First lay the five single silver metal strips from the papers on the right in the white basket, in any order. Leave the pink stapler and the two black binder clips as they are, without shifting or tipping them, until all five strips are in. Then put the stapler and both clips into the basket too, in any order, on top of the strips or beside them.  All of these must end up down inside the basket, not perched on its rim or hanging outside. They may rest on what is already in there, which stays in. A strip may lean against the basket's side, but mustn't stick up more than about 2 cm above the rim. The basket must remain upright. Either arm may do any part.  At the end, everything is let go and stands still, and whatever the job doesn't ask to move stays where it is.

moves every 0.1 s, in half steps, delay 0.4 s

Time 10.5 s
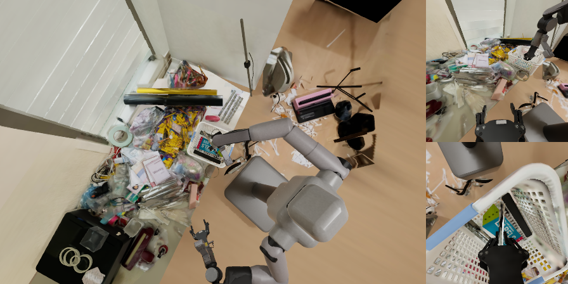C582 R498844290488599499415489449014e578745298 L476816180468559574592501540070e578788122

R501514499
R501508499499500499514
R500504497500500500512
R500502497500500500509
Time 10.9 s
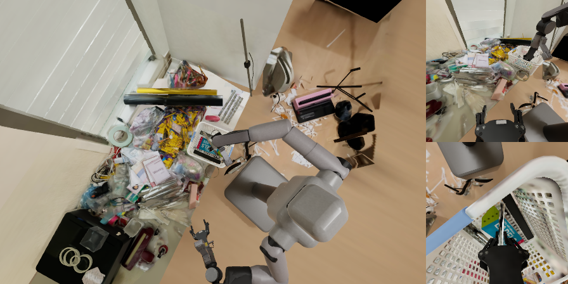C582 R498847290488599499415489448014e578748298 L476816180468559574592501540070e578788122

hold
hold
hold
hold
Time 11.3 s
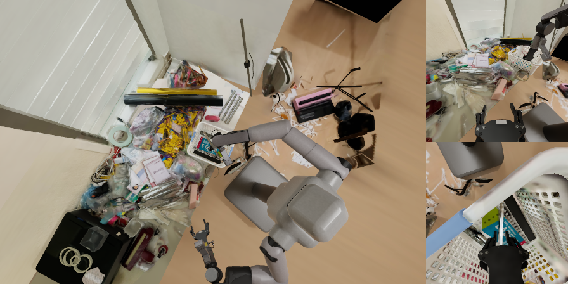C582 R498848290488599499415489449024e578749298 L476816180468559574592501540070e578788122

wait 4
R500454500
R500410500
R493384504
R495384506
R501398514500504503500
R505412521500510503500
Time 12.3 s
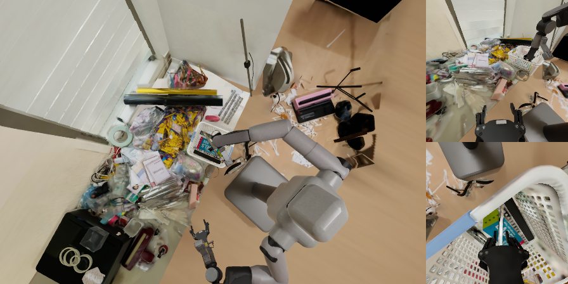C582 R499840289489599499415490448024e579745299 L476816180468559574592501540070e578788122

R514442538499520501491
R520464546497526503491
R528484558497532503494
R531494561497534503500
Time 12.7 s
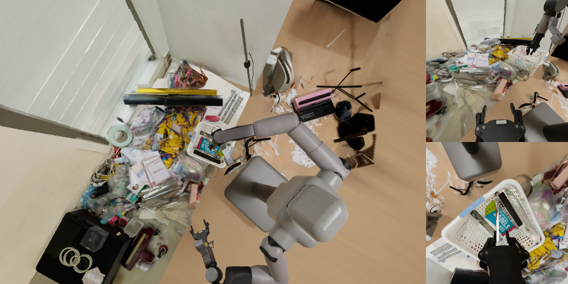C582 R499822291488599499414489450024e582736303 L476816180468559574592501540070e578788122

R532498563497534503492e538478524
R533498561497534503492e538476521
R535496571500536503500
R534498567497536503500
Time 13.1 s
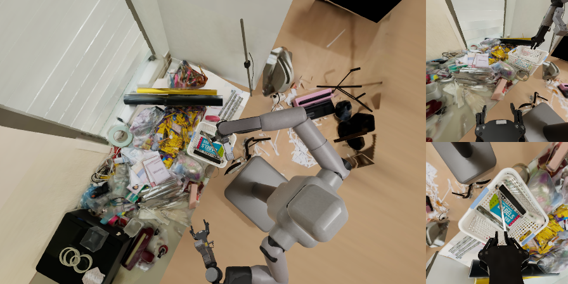C582 R504816302486599500405487471016e590731309 L476816180468559574592501540070e578788122

R533502564497536503493
R532506563500534503493
R533518561500530503500
R535528560497528503500
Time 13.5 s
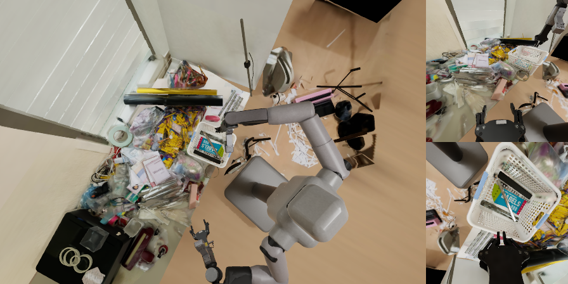C582 R509816313484599501401485493007e597729313 L476816180468559574592501540070e578788122

R527524539497518500500
R522530535500514500500e512504505
R521540542499516501500e512510505
R527540547500516500500
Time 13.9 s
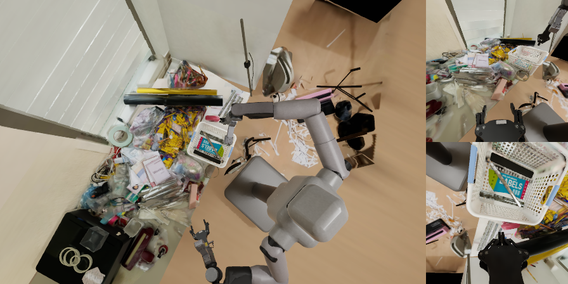C582 R515818325482598505403482516000e603730317 L476816180468559574592501540070e578788122

R527542544500514500500
R526550543499514501500
R527550544500514500500
R530552544500514500500
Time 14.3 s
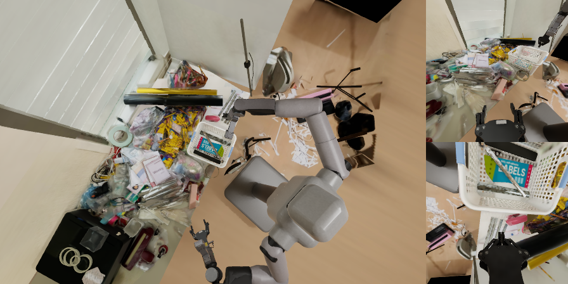C582 R519824333482598506406481527000e606733319 L476816180468559574592501540070e578788122

R526550543499514501500
R527548541500514500500
R518530525500510500500
R515524519499508499500
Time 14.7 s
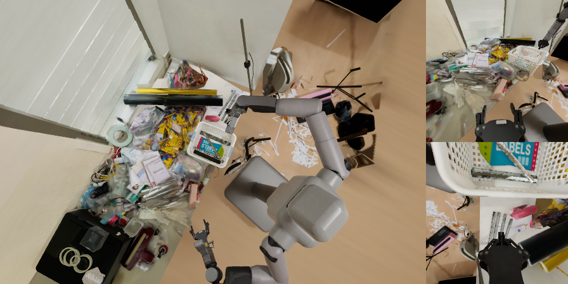C582 R524834342481598508409480536000e608738320 L476816180468559574592501540070e578788122

R512524522500508500500
R511524521500506500500
R510520515499504501500
R508516512499504501500e506518500
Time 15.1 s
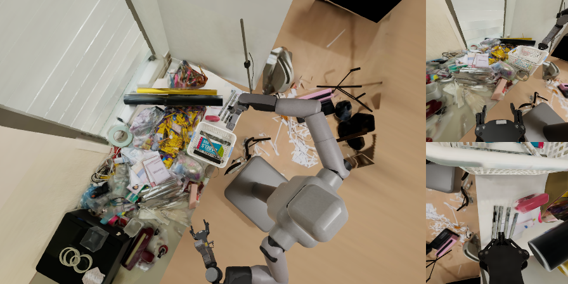C582 R527841348482598509412480542000e609742320 L476816180468559574592501540070e578788122

R509512511500504500500
R507510510500504500500
R507510510500504500500
R506510511
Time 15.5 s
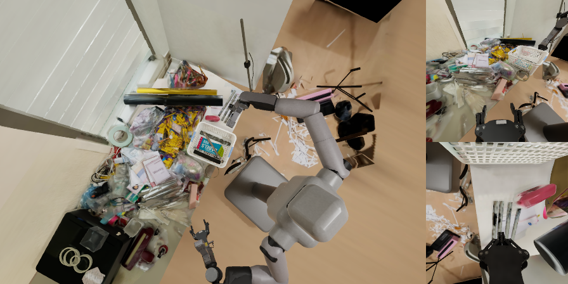C582 R529845352481598510413479545000e608744320 L476816180468559574592501540070e578788122

R505510510500504500500
R503506506
hold
hold
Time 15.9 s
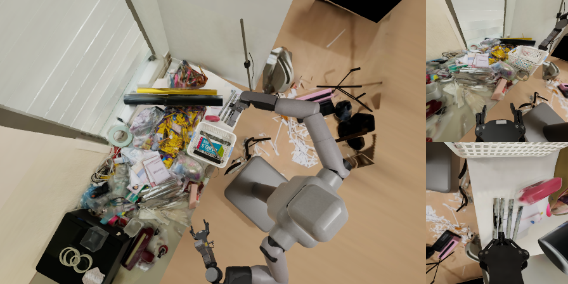C582 R530847354482598510414479547000e609746320 L476816180468559574592501540070e578788122

hold
R501510496
R504520496
R508528494
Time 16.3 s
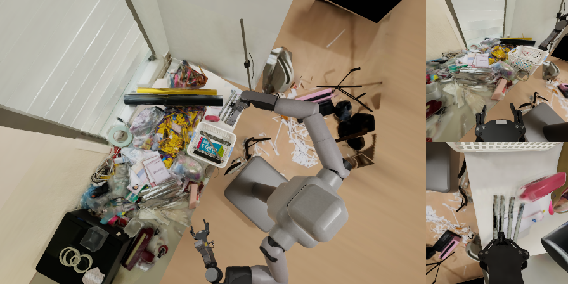C582 R531848355482598510415479549000e609748319 L476816180468559574592501540070e578788122

R508530494
R512520492499494499500
R522516488499486499500
R530516482498484496500
R536516482497484494500
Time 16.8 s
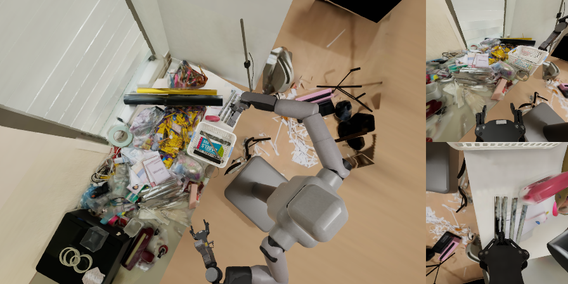C582 R531851354481598511415478549000e609749319 L476816180468559574592501540070e578788122

R528494488498490496500
R522472494
R508474500
R500486506
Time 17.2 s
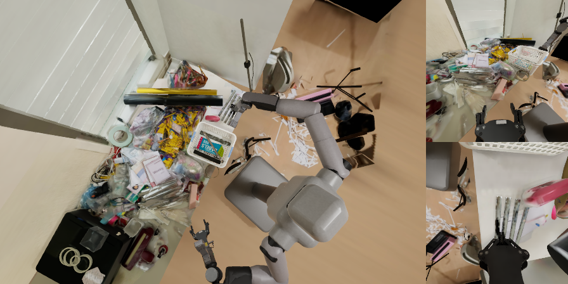C582 R532851353479597509412477541000e611748320 L476816180468559574592501540070e578788122

hold
hold
hold
hold
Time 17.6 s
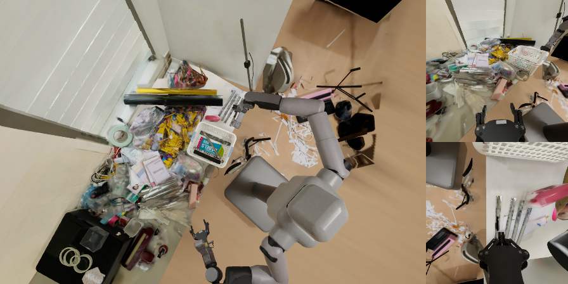C582 R535848351480598508410479539000e613745321 L476816180468559574592501540070e578788122

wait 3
R492500471497502489529
R482500443492504479529
R474498446491502486522
R476498450492502488505
R479500443491504481500
R475502444492502485500
R482510475
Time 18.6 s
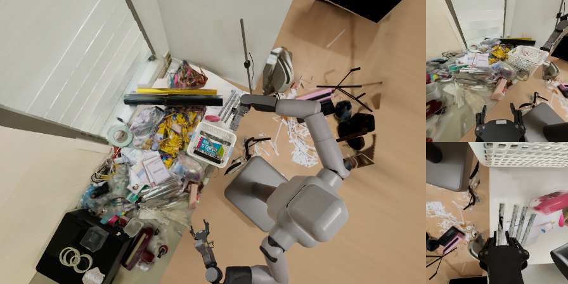C582 R533848344490599504410489541028e608745319 L476816180468559574592501540070e578788122

R497520494
R500522497
R498518496
R497514497499500501488
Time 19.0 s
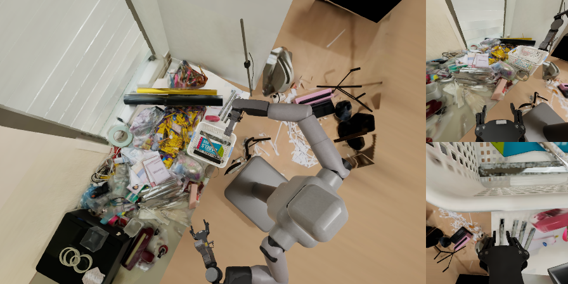C582 R531848336500600500410500544028e600746316 L476816180468559574592501540070e578788122

R497510497499500501488
R497506497500500500476
R496504496500500500482
R497504497500500500487
